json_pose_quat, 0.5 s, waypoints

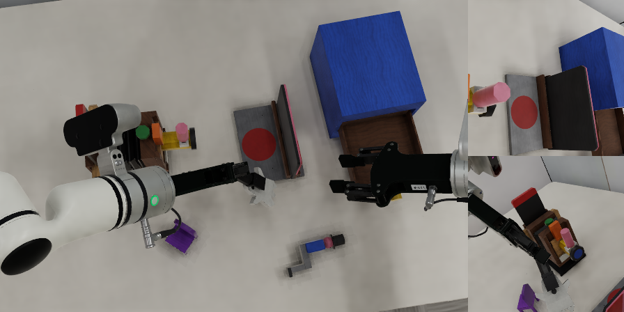R 319 -149 178, 24 81 -54, 79 -49 -38, 39. L 346 -3 171, 23 -68 -69, -11 -73 68, 16. Camera 168 24 921, 26 -4 -97, -14 -99 0
{"right": {"position": [0.319, -0.149, 0.178], "rotation": [0.367, -0.805, -0.349, -0.310], "gripper": 0.039}, "left": {"position": [0.346, -0.003, 0.171], "rotation": [0.369, 0.920, -0.008, 0.129], "gripper": 0.016}}

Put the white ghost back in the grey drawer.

{"right": {"position": [0.315, -0.094, 0.182], "rotation": [0.342, -0.776, -0.426, -0.317]}, "left": {"position": [0.332, 0.016, 0.172], "rotation": [0.439, 0.894, 0.005, 0.088], "gripper": 0.000}}
